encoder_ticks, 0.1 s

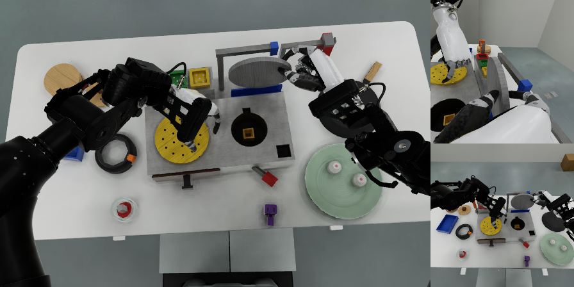R joints 87 -30 -41 86 7 -40 37, 525 -136 186, 35 89 -27, 93 -32 15, 10, tips -1 131 191, -1 164 211, -15 120 159, -37 126 155, -58 132 150. L joints -88 15 8 -56 72 -40 -15, 396 33 107, -55 -14 -83, 65 -69 -31, 60, tips 4 91 199, 6 181 211, 18 115 159, 40 119 155, 62 123 151. Camera 146 -8 861, 30 2 -95, -5 -100 -4
3042,1709,1577,3031,2129,1593,2465,10,-1,131,191,-1,164,211,-15,120,159,-37,126,155,-58,132,150,1049,2221,2139,1413,2869,1588,1872,60,4,91,199,6,181,211,18,115,159,40,119,155,62,123,151

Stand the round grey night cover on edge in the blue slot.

3041,1711,1570,3006,2117,1640,2464,0,-1,130,191,-1,164,211,-15,120,159,-37,126,155,-58,132,150,1049,2221,2139,1413,2868,1588,1872,58,4,91,199,6,181,211,18,115,159,40,119,155,62,123,151
